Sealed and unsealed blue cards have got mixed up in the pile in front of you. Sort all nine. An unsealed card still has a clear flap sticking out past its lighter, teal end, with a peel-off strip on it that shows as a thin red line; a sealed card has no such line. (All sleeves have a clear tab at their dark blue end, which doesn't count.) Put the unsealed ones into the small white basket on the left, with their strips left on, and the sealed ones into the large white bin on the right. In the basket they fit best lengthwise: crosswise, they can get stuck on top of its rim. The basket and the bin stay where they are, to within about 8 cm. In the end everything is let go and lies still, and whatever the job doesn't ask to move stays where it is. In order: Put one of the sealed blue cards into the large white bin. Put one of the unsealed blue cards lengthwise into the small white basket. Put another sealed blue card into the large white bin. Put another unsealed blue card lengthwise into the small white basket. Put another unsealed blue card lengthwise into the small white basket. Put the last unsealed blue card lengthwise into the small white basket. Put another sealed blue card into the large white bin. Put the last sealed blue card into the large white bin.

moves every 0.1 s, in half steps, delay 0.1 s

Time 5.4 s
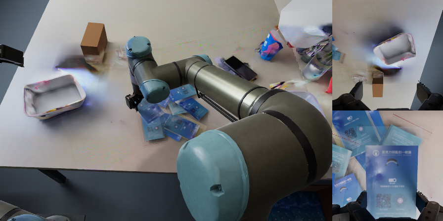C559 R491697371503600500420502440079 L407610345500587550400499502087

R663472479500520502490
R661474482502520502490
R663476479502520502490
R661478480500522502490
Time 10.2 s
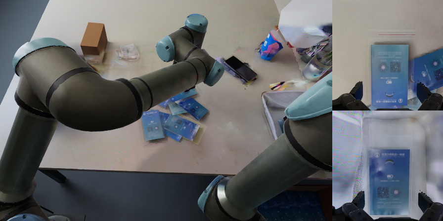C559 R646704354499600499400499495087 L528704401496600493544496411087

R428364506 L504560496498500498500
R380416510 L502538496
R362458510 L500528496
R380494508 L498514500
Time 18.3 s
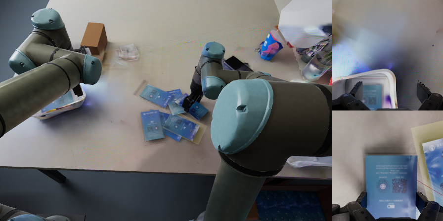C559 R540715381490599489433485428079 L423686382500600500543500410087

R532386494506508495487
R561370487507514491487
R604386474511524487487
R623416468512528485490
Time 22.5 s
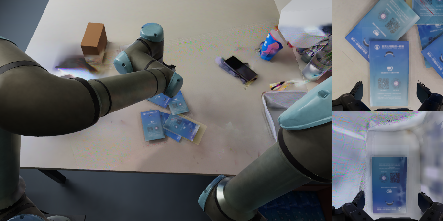C559 R646696351500600500400500496087 L499707396504600499452501412087

R380422526 L507544495
R364462528 L502530498
R382494522 L500516500
R415496516 L500516500
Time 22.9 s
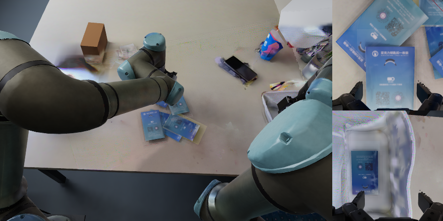C559 R625682355500600500400500496087 L501715395504600499453501412087

R462500506 L500510498
R484500502 L500506498
L500504498
hold
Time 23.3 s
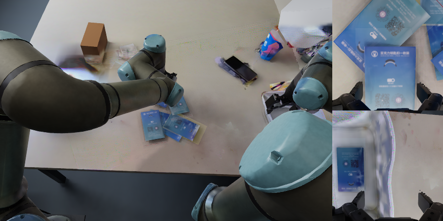C559 R617682357500600500400500496087 L501716395504600499453501412087

hold
hold
L498504498
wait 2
L500500500500500500489
L500498500500500500489
L500492500500500500489
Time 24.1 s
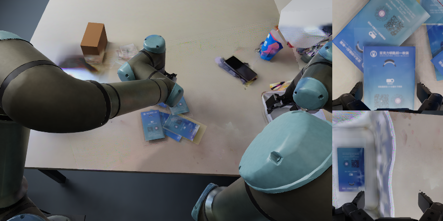C559 R617682357500600500400500496087 L501717394504600499453501412083

L500484500
L500456502
L500432502
L476400501500492500488
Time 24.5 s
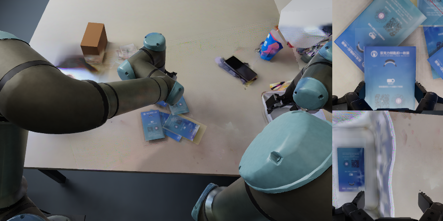C559 R617682357500600500400500496087 L501712394504600498453500412079

L449386498500486500488
L403406493500472502488
L374440490502464504490
L352472487500458504490
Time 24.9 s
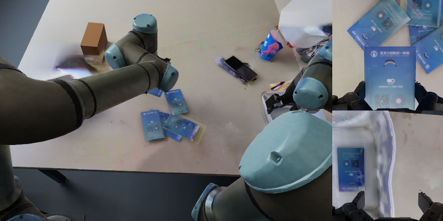C559 R617682357500600500400500496087 L489695393503600498463500407079

L352476487500458504490
L358482486500460504490
L366482487502462504490
L398488489502472502490
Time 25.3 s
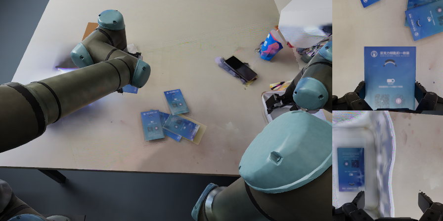C559 R617682357500600500400500496087 L463692391501600499489499401079

L429490494502480502490
L468494498500490500490
L486496500
hold
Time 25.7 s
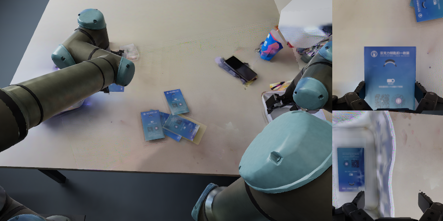C559 R617682357500600500400500496087 L451690389500600500501500400079

hold
hold
L480498500500496500490
L460498499500492500490
L416498491500482500490
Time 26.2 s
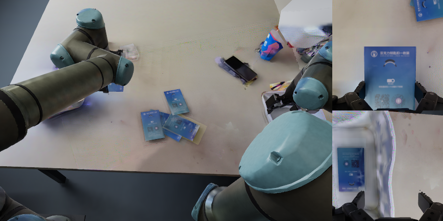C559 R617682357500600500400500496087 L449690389500600500502500400079

L388500487500474500490
L359500486500468500490
L354500486500468500490
L350500487500468500490
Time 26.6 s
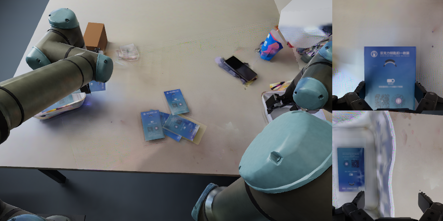C559 R617682357500600500400500496087 L428690388500600500518500402079

L349502485500466500490
L364534487500470500490
L380566488500472502490
L429598492500484502490
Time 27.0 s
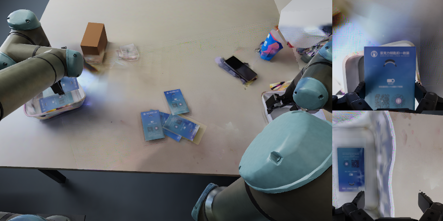C559 R617682357500600500400500496087 L402693385500600500538500407079

L465606494500492500490
L496588496
L498566496
L500532498500500500514
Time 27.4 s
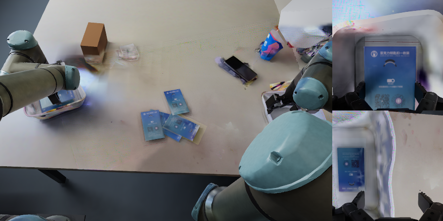C559 R617682357500600500400500496087 L395710385500600500543500410079

L500514498498500500509
L500502498498500500509
L500500500500500500505
hold
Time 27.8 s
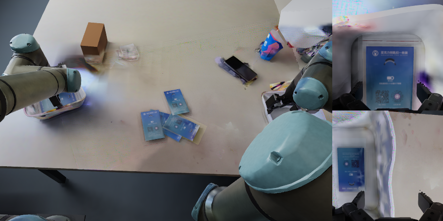C559 R617682357500600500400500496087 L395712385500600500543500410087

hold
hold
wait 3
L500478500
L500458500
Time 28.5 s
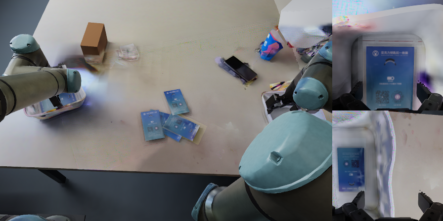C559 R617682357500600500400500496087 L395712384500600500543500410087

L512410497500496500500
L523382493500492500500
L574392477500474500500
L613428463500460500500
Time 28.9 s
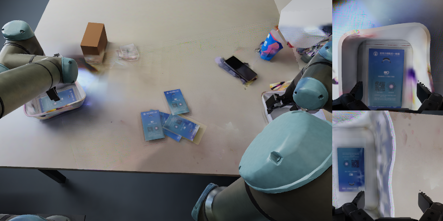C559 R617682357500600500400500496087 L398696383500600500547500412087

L647470449500448500500
L649486447500446500500
L651502447500444500500
L651502447500446500500
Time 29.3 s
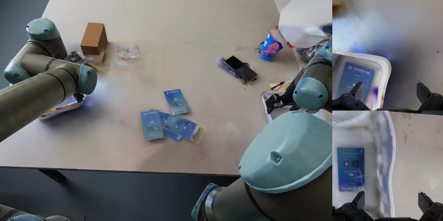C559 R617682357500600500400500496087 L423690374500600500572500431087

L651506447500446500500
L653508448500446500500
L651512451502444500500
L653516450500444500500
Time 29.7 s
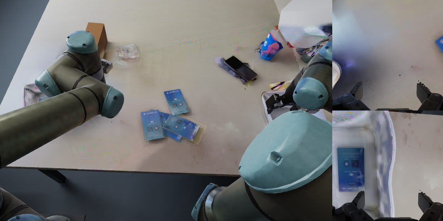C559 R617682357500600500400500496087 L451691365500600500592500460087

L651518449500444498500
L651520449500446498500
L647518451500448498500
L642518454500450500500
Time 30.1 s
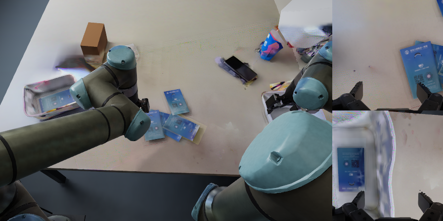C559 R617682357500600500400500496087 L479694355501600500600499495087

L609512465500462500500
L578510475500472500500
L535504490500488500500
L518502496
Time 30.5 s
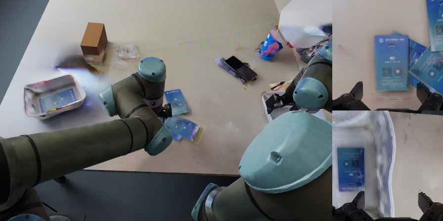C559 R617682357500600500400500496087 L497697349501600500598499518087

hold
hold
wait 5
L497514512
L497526523
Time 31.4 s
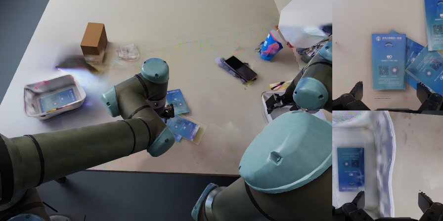C559 R617682357500600500400500496087 L499697349501600501598499519087

L491554547500498504500
L489572562
L490578551
L493566529
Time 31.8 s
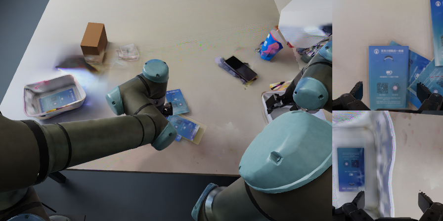C559 R617682357500600500400500496087 L497707357499600501598501520087

L497542508
L494528503
L496516498
L496512498
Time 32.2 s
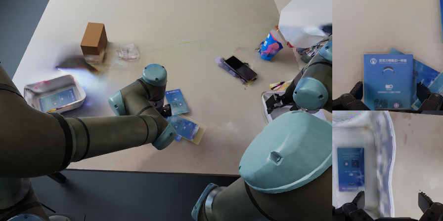C559 R617682357500600500400500496087 L497714360499600501598501520087

L496508498
L496504498
L496502500
L498502500
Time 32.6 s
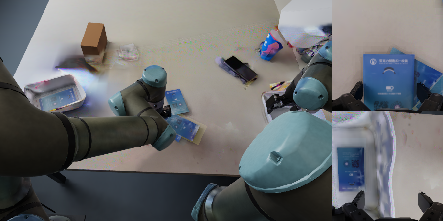C559 R617682357500600500400500496087 L497716360499600501598501520087

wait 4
L500498500500500502489
L500498500500500502489
L500490500500500500489
L498484498
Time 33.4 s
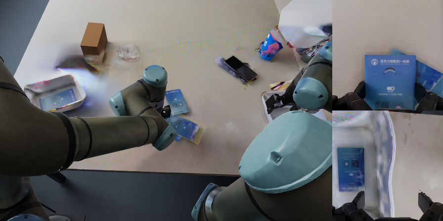C559 R617682357500600500400500496087 L497715360498600501598502520079

L500458500
L500440500
L481408506500510500488
L457392511500520500488
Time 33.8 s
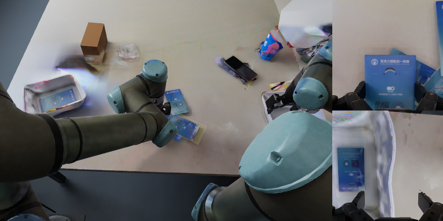C559 R617682357500600500400500496087 L496708360498600500598502519079

L416408522500536498488
L388440527500548498490
L365470532500556498490
L363480532500558500490
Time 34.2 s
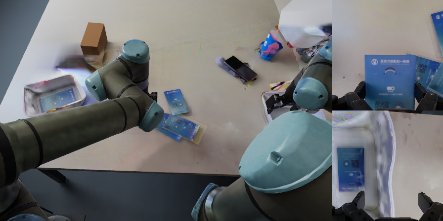C559 R617682357500600500400500496087 L480693364499600500600501495079

L368486529500554498490
L376488526498552500490
L410490520498538498490
L435494513500528500490
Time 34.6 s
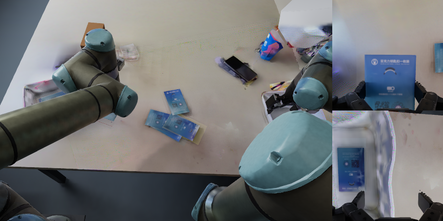C559 R617682357500600500400500496087 L457691369500600500592500462079

L473494507502512498490
L488496503
hold
hold
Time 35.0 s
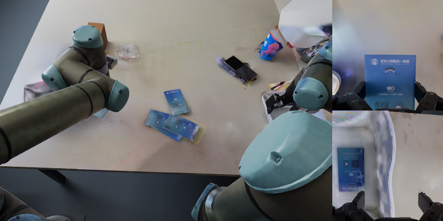C559 R617682357500600500400500496087 L451690370500600500589500454079

hold
L483500506500506500490
L463500510500512500490
L422500523500528500490
L395500530500538500490
L368500539500546500490
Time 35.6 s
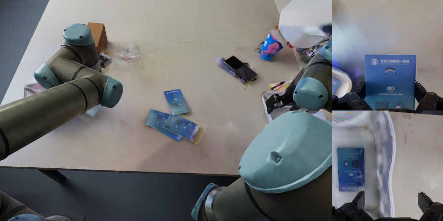C559 R617682357500600500400500496087 L442690373500600500583500444079

L362500540500548500490
L356500543500550500490
L358502540500550500490
L369534537500546500490
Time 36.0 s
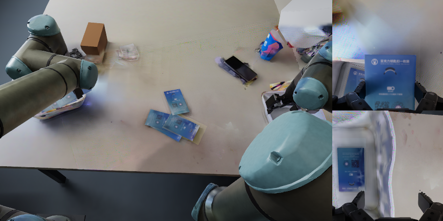C559 R617682357500600500400500496087 L416690380500600500562500422079

L385564533500540500490
L430594522500524500490
L467602512500512500490
L496586500
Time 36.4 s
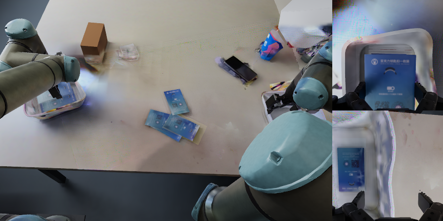C559 R617682357500600500400500496087 L398702386500600501543500410079

L498564498
L500530498498500500514
L500514498498500500509
L500500498500500500509
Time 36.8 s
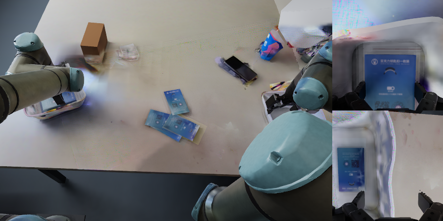C559 R617682357500600500400500496087 L398712386500600500543500410081

L500500500500500500505
hold
hold
hold
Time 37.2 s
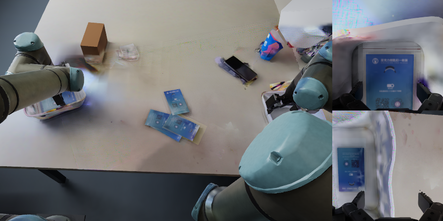C559 R617682357500600500400500496087 L398712386500600500543500410087

hold
L500478500
L500456500
L516408500500494500500
L532378498500490500500
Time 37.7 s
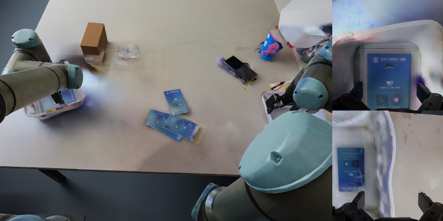C559 R617682357500600500400500496087 L398707386500600499543499410087

L586394496500474502500
L626434492500462502500
L660476490498452502500
L661490486498450500500
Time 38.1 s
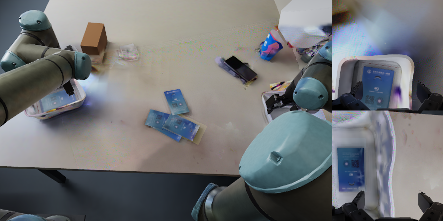C559 R617682357500600500400500496087 L414691385500600499559500419087

L666500487498450500500
L664502489498450502500
L664506491498450502500
L664510493498448502500
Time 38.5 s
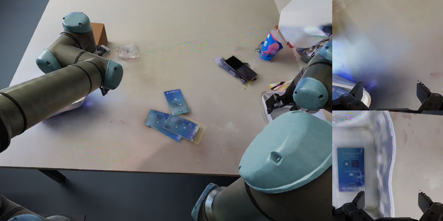C559 R617682357500600500400500496087 L445690383499600498582499442087

L664512493498448502500
L664512493496450502500
L664514493498450502500
L665514495498450502500
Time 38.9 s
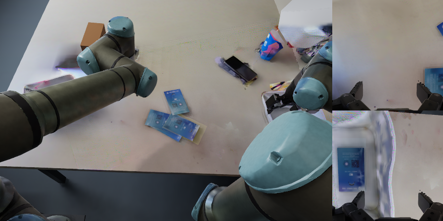C559 R617682357500600500400500496087 L475692382499600496596500472087

L665516495498448502500
L665514495496450502500
L658514494498450504500
L654514495498452504500
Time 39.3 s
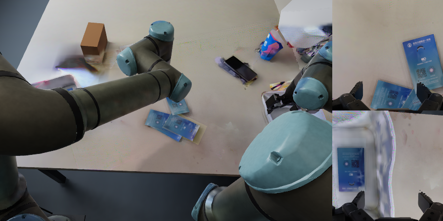C559 R617682357500600500400500496087 L505695381499600495600501505087

L616512495498464504500
L584508494498476502500
L538504496500490500500
L518502498
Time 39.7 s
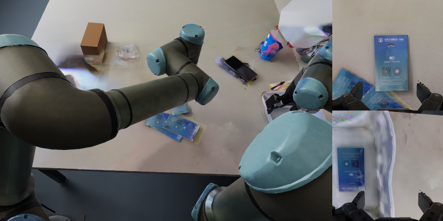C559 R617682357500600500400500496087 L525697381498600494596504526087

hold
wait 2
L497514506500500502500
L494528515
L487558530498500504500
